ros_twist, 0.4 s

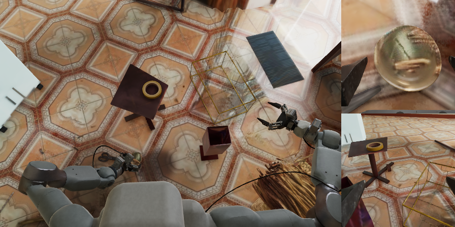R 498 -502 462, 62 74 -25, 77 -64 1, 101. L 382 148 34, 47 -39 -79, -64 -77 0, 99. Camera 40 -46 1511, 40 -2 -92, -3 -100 1

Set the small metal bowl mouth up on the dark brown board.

right_twist: {linear: {x: 0.000, y: 0.000, z: 0.000}, angular: {x: 0.00, y: 0.00, z: 0.00}}
right_gripper: {position: 0.101}
left_twist: {linear: {x: 0.017, y: -0.016, z: -0.026}, angular: {x: 0.00, y: 0.00, z: 0.00}}
left_gripper: {position: 0.101}
